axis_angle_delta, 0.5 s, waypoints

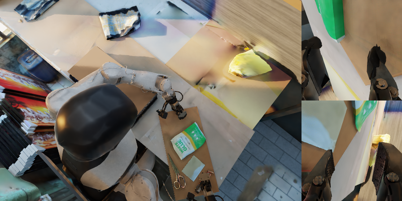R 231 -488 62, 54 77 -34, 19 28 94, 47. L 420 -166 59, -15 -81 -57, 10 56 -82, 48. Camera 125 -174 1198, 20 19 -96, 68 -73 0

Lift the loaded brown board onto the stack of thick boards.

right position: -6.4 -1.9 -1.0; rotation: -0.01 0.08 -1.00 14.6; gripper: 4.6
left position: 3.6 2.0 -0.8; rotation: 0.62 -0.48 -0.62 1.2; gripper: 4.6
